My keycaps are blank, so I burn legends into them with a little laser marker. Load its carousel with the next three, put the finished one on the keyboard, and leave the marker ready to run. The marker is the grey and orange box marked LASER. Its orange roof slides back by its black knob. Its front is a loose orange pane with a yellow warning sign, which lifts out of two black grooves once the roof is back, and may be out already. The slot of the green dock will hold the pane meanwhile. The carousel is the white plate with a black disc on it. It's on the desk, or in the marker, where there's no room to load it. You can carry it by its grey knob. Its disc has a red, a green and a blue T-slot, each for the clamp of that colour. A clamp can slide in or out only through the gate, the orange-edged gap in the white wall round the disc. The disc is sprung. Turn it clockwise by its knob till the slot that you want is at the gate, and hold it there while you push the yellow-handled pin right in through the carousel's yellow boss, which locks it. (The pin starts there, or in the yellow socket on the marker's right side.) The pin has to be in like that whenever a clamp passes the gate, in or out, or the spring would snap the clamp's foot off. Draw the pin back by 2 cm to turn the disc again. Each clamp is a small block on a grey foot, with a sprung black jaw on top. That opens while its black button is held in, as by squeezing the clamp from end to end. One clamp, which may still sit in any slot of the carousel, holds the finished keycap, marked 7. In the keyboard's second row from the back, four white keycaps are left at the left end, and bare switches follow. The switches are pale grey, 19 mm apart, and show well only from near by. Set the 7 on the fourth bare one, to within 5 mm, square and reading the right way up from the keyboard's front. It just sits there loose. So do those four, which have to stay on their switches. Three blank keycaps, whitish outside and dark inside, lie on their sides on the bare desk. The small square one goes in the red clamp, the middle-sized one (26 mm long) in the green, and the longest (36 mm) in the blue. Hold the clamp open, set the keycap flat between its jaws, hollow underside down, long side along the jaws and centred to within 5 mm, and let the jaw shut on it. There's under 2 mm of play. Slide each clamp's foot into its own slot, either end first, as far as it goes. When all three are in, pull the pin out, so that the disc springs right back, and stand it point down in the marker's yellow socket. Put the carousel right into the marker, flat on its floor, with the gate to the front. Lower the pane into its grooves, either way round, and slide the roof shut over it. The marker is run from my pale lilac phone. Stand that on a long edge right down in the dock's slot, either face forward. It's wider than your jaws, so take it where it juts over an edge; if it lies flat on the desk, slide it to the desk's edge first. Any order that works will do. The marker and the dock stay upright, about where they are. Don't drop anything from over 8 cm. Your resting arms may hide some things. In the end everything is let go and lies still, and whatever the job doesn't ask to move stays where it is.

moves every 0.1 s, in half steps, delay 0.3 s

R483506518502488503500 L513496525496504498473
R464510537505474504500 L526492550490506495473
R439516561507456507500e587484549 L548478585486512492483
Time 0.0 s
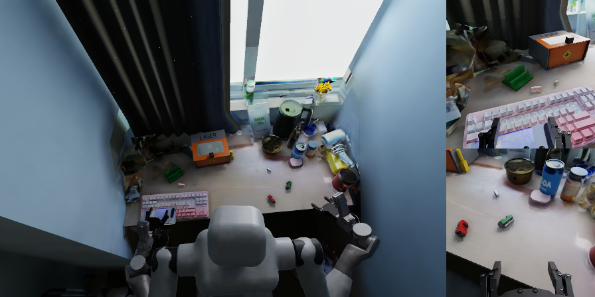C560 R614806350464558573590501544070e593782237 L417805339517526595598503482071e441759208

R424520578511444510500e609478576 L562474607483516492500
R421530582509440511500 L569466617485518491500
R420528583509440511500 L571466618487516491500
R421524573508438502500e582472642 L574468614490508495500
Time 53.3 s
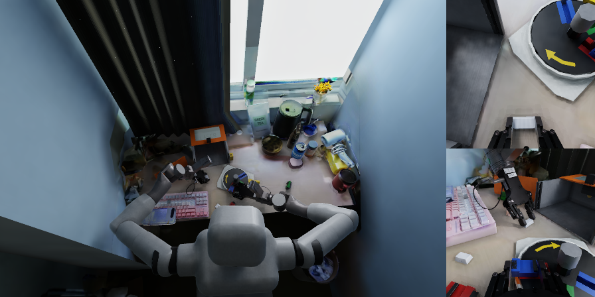C560 R507826374411526537539500592041e620762314 L473832393552582524542500409032e396762307

L562460438517452471500
L577474426505456485500e530576432
L592470428500460493500e567600456
L598474430497462495500
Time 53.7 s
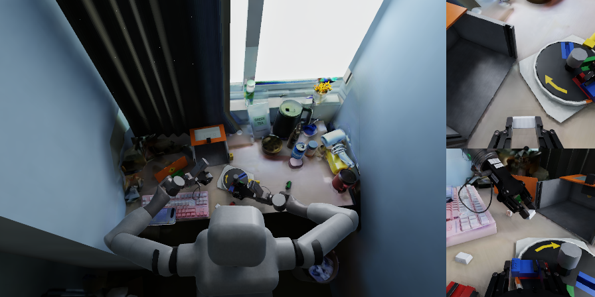C560 R507826374411526537539500592041e620762314 L478822390556567550565502424032e393767295

L593482437493466497500
L590490444492468498500
L571500458492478498500
L558504468492486498500
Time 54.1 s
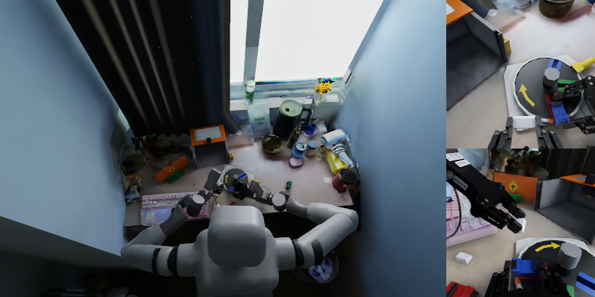C560 R507826374411526537539500592041e620762314 L493818378539565565585502448032e406784285

L525506487496492500500
L514504492e508502505
Le492496510
L497502502
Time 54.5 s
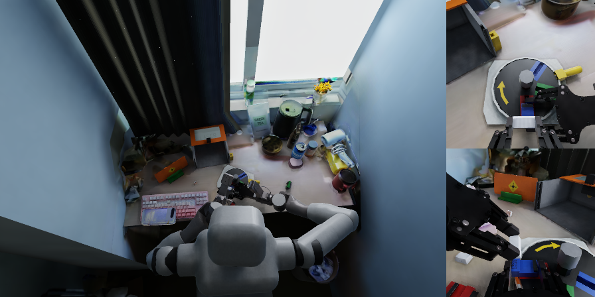C560 R507826374411526537539500592041e620762314 L505817371528568568592501461032e425797282

hold
hold
hold
hold
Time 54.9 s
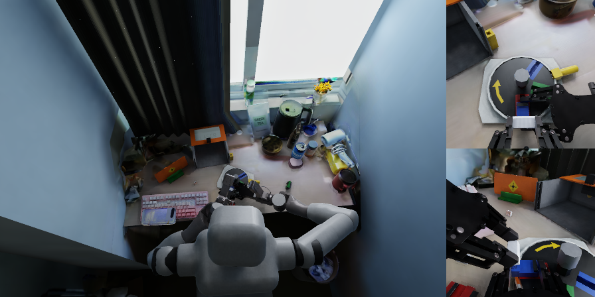C560 R507826374411526537539500592041e620762314 L506818370528568567592500461032e426797283

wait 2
L506506517
L512512535502502499500
L509516530
L503518517503502501500e482490521
L500522504e481490512
L500524500
L498516497498500501500
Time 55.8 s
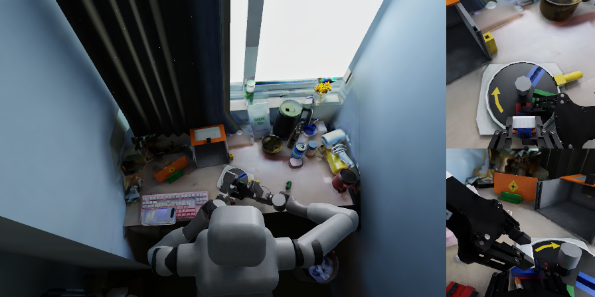C560 R507826374411526537539500592041e620762314 L507820375529568568592499461032e426796286

L497508492495500503500
L499504494485500507500
L502504499476500510500
L502504503473500510500e553508533
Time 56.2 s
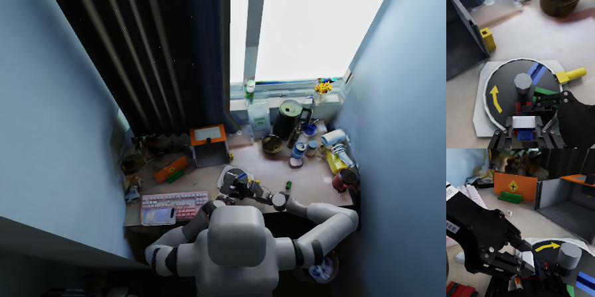C560 R507826374411526537539500592041e620762314 L507824375529568567592500460032e425796288

L502504503475500509500e548504536
L502504503487502506500
L502502503
hold
